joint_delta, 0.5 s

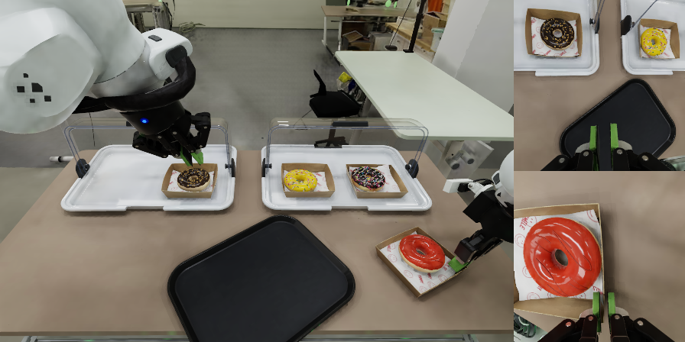R joints 8 -29 -24 -165 4 134 -38, 315 -448 26, -3 24 -97, 39 -89 -23, 12. L joints -21 -36 -15 -142 -10 135 -33, 378 105 266, 35 -26 -90, 2 -96 28, 16. Camera -44 -3 566, 78 -1 -62, -1 -100 1

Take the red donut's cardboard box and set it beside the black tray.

R479452507532479422516505 L500500500500500500500499
